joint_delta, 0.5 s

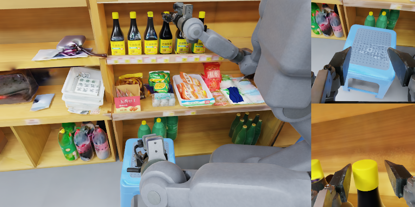R joints -57 73 31 119 20 -29 73, 462 -516 570, 48 -88 0, -88 -48 -3, 51. L joints 25 -24 24 -82 -41 -2 57, 474 249 306, 23 -77 -59, -96 -29 0, 51. Camera 397 704 870, 8 -79 -61, -99 -10 -1

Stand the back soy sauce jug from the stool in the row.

R495498499495498490499501 L500500500500500500500501
